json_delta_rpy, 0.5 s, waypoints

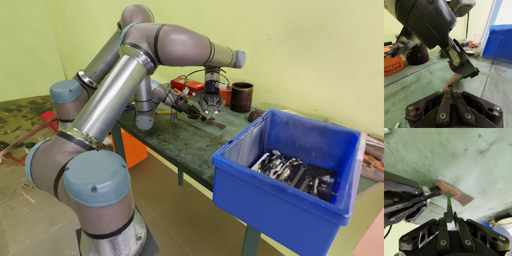R 556 42 56, -39 -53 -75, 81 -59 0, 20. L 561 112 17, 68 -51 -53, -60 -80 -1, 0. Camera -23 -685 503, 48 74 -48, 84 -54 1

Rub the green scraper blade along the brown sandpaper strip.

{"right": {"position": {"x": 10.6, "y": -36.9, "z": -4.3}, "rotation": {"roll": -1.5, "pitch": 1.4, "yaw": 0.0}, "grip": 0.00}, "left": {"position": {"x": -0.6, "y": 1.1, "z": -1.9}, "rotation": {"roll": 0.2, "pitch": 0.3, "yaw": 0.1}}}
